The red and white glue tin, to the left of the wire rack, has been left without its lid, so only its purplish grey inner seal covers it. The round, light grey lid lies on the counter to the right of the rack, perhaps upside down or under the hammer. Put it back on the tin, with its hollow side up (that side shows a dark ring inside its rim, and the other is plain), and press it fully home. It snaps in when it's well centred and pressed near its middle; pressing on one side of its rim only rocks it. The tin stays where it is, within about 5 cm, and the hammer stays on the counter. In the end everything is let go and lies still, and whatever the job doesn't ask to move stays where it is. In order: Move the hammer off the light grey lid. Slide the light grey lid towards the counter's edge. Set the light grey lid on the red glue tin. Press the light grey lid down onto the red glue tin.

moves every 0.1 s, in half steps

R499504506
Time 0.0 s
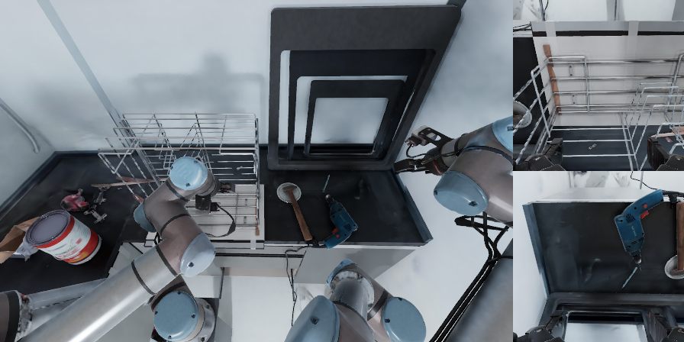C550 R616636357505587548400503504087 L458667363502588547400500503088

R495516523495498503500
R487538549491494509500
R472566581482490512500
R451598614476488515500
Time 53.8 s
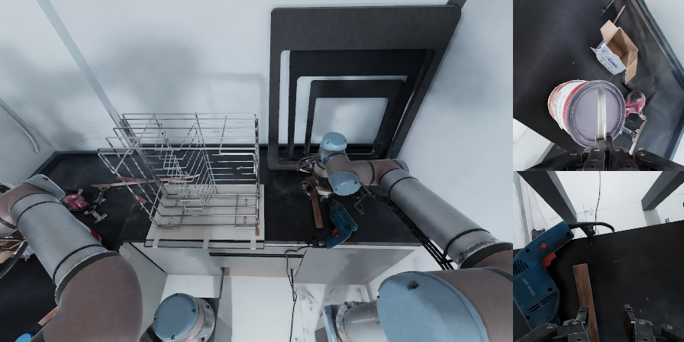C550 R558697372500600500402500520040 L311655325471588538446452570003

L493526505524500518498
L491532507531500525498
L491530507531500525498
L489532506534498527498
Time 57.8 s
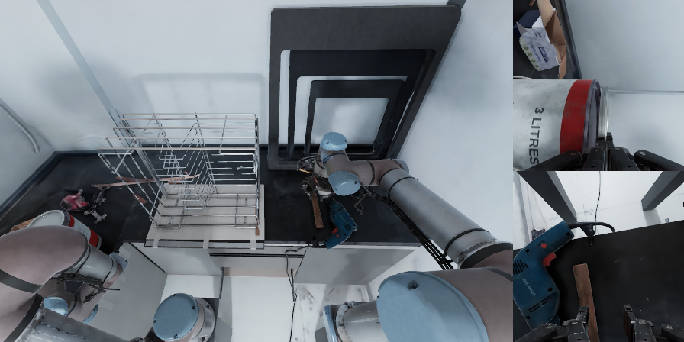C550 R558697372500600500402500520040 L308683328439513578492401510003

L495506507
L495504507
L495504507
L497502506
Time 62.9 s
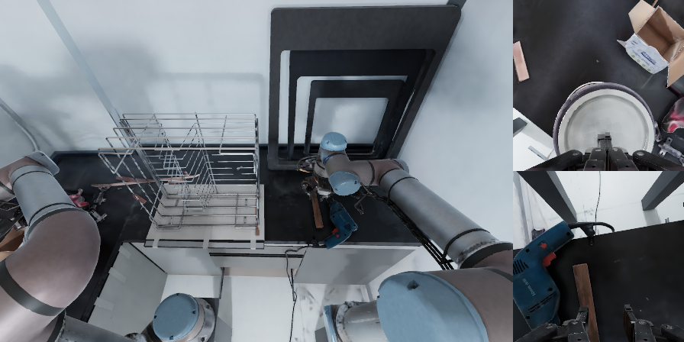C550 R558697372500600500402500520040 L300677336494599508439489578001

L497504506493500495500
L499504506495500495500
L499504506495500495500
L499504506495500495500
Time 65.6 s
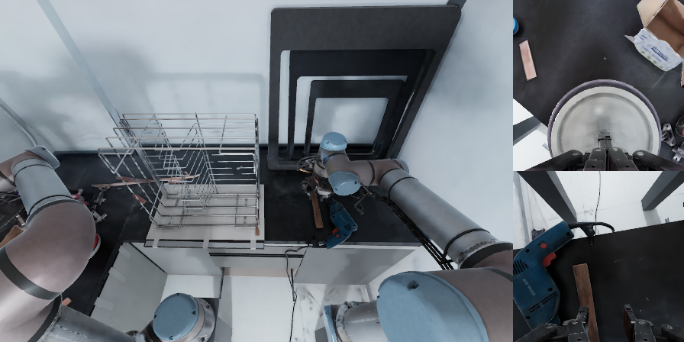C550 R558697372500600500402500520040 L299682338500600500439500579001

L502522502
L502520502
L500520500
L500518500
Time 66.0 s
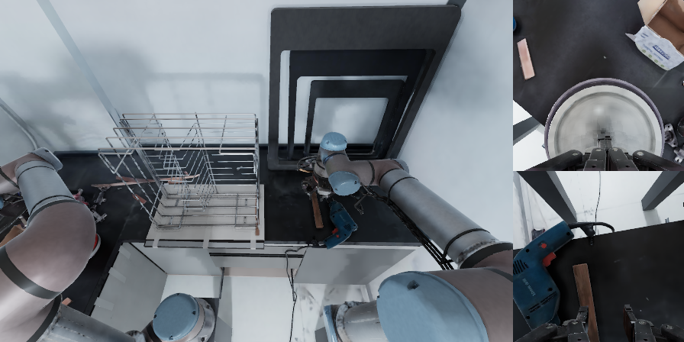C550 R558697372500600500402500520040 L300684338500600500439500579001

L500516500
L500516500
L500514500
L500514500
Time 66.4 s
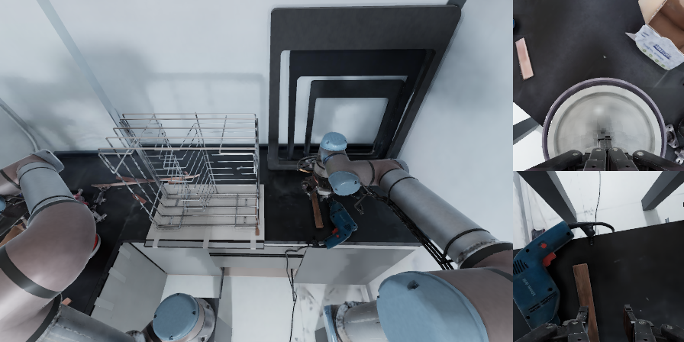C550 R558697372500600500402500520040 L300685338500600500439500579001

L502514498
L502514498
L502514498
L500510500
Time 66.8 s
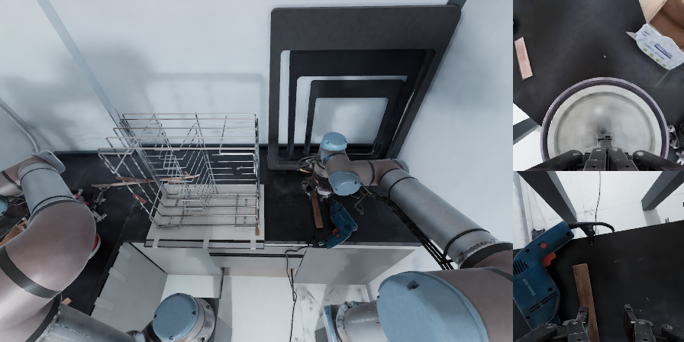C550 R558697372500600500402500520040 L300687338500600500439500579001

L500512498
L500500500
hold
hold
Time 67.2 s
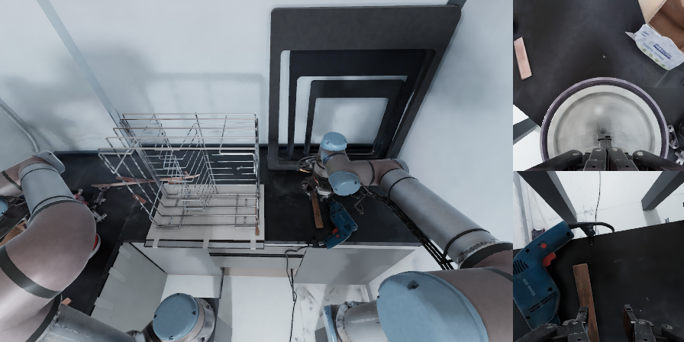C550 R558697372500600500402500520040 L299687338500600501439499579000

hold
hold
hold
L500480498500500500514
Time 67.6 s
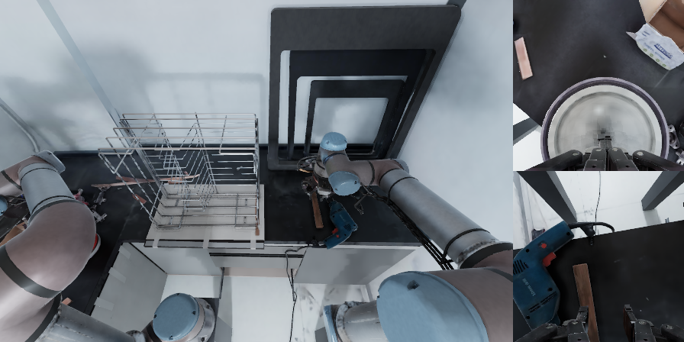C550 R558697372500600500402500520040 L300687338500600500439500579000

L503460496500500500508
L503428494500500500522
L505400493502500502522
L507380491502500502529
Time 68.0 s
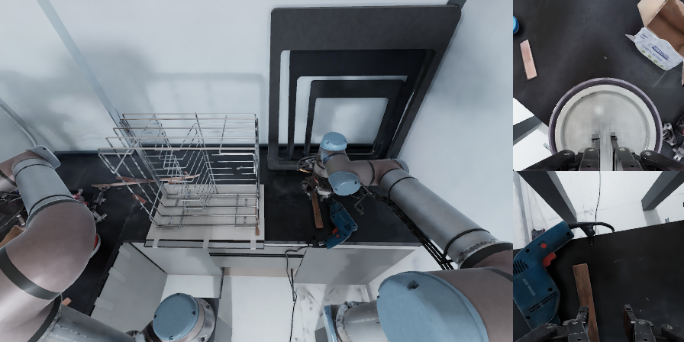C550 R558697372500600500402500520040 L300680338500600500439500579013

L508372489502500502522
L508384489502500500526
L506400489500500500518
L503430492500500500513
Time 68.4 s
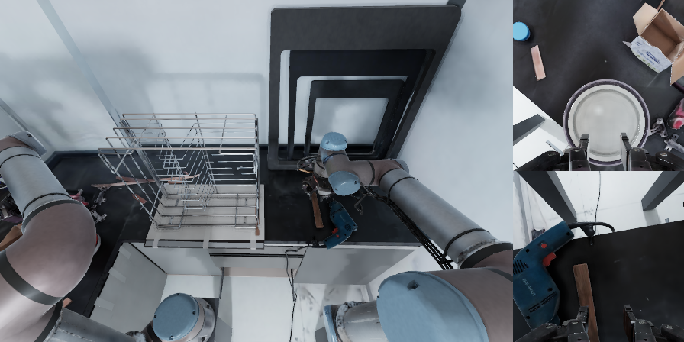C550 R558697372500600500402500520040 L301666337500600500439500579036

L503454494500500500506
L501474496
L501484496
L500490498
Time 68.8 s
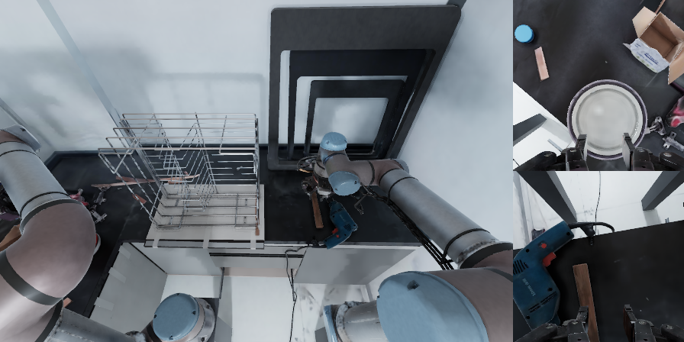C550 R558697372500600500402500520040 L301663337500600500439500579041

L500494498
L500496498
L498496498
L498496498
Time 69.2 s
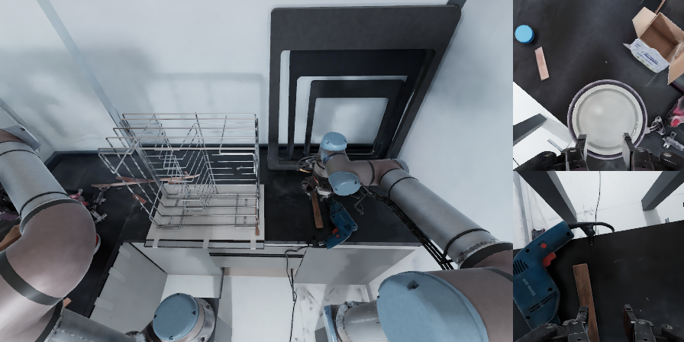C550 R558697372500600500402500520040 L301662337500600500439500579041

L498496498
L498496498
L500496498
hold
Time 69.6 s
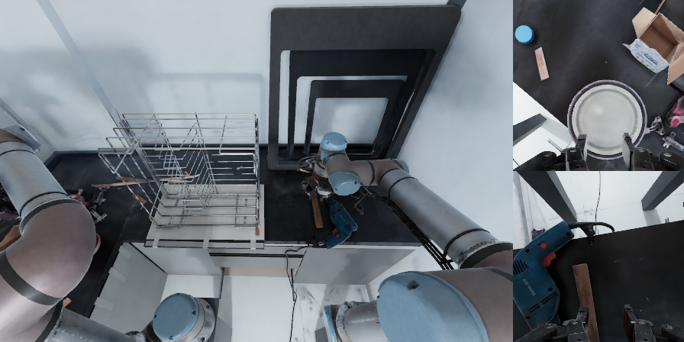C550 R558697372500600500402500520040 L301662336500600500439500579041

hold
hold
hold
hold
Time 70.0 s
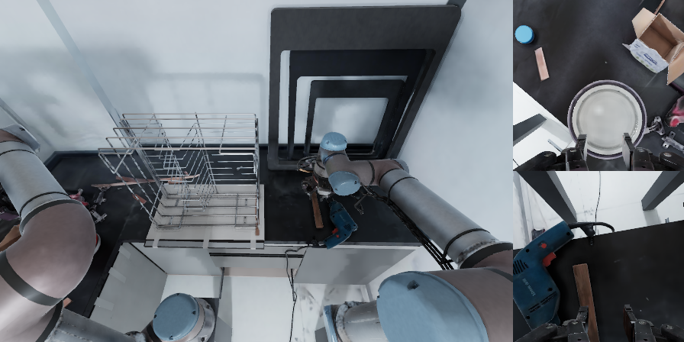C550 R558697372500600500402500520040 L301662336500600500439500579041

hold
hold
hold
hold
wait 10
done
